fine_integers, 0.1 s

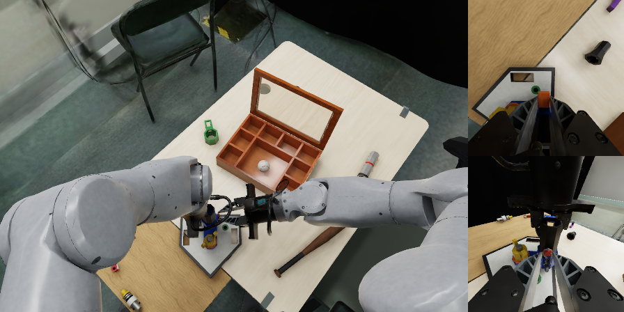R 340 -120 73, 45 79 -41, 89 -45 9, 16. L 371 -64 44, 1 1 -100, 90 -44 0, 18. Camera 91 -19 902, 41 -23 -88, -48 -88 0
34000,-11985,7265,-19191,-12476,-13056,1630,37121,-6362,4381,-26633,-16527,-163,1832

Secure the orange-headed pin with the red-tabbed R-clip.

33837,-11930,7443,-19248,-12529,-12916,0,37118,-6395,4389,-26624,-16536,-178,744
